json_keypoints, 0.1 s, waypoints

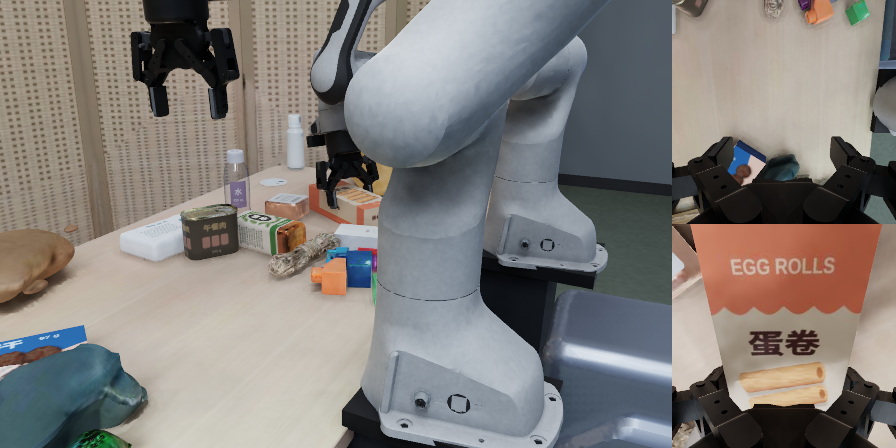R 366 -290 38, -23 12 -97, -48 -87 0, 85. L 324 243 309, -4 -1 -100, -100 -2 4, 85. Camera -192 812 424, 45 -83 -33, -88 -48 0
{"right": {"points": [392.8, -305.0, 154.1, 391.1, -244.3, 38.1, 340.4, -335.7, 38.1]}, "left": {"points": [329.3, 244.8, 428.7, 272.0, 242.2, 310.9, 376.8, 244.1, 306.7]}}

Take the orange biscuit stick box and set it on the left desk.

{"right": {"points": [392.1, -304.2, 155.2, 388.2, -247.5, 39.2, 341.8, -331.1, 39.4]}}
